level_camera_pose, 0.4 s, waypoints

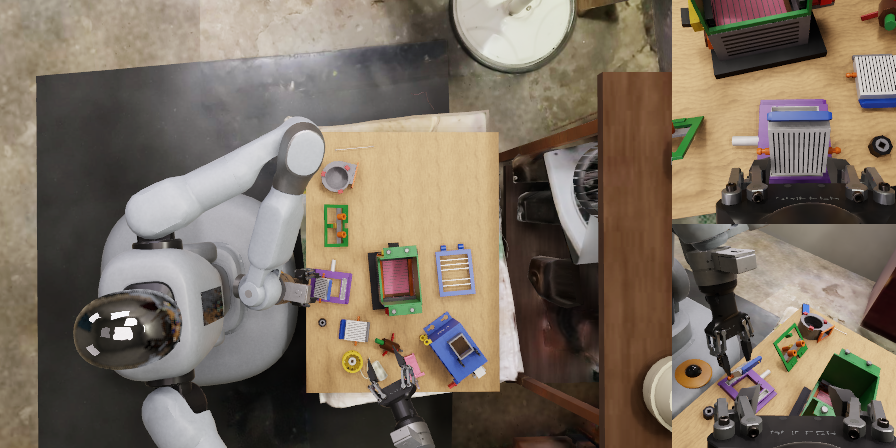R 148 1699 -293, -28 59 75, 83 -24 50, 65. L -2 1928 -151, 45 89 -6, -13 0 -99, 54. Camera 1992, 2 100 1, 100 -2 0
R537925177472559575583476550065 L500982212545589494487500401054

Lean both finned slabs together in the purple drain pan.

R537925177472559575583476550066 L499984212545589494486501401013
